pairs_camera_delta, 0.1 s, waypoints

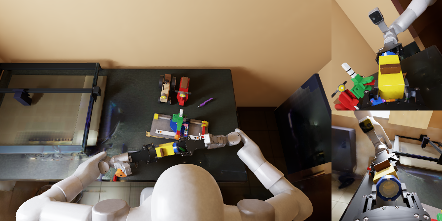R 60 175 1030, -99 16 1, -15 -96 25, 44. L -41 197 1039, 97 -23 2, 23 97 12, 46. Camera 1191, 0 -42 -91

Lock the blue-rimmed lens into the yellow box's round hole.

R: position x=-2 y=-3 z=-1 rotation rx=+16.8 ry=-3.7 rz=-4.3 grip=-44 | L: position x=+0 y=+0 z=+0 rotation rx=+0.0 ry=+0.2 rz=-0.1 grip=-45
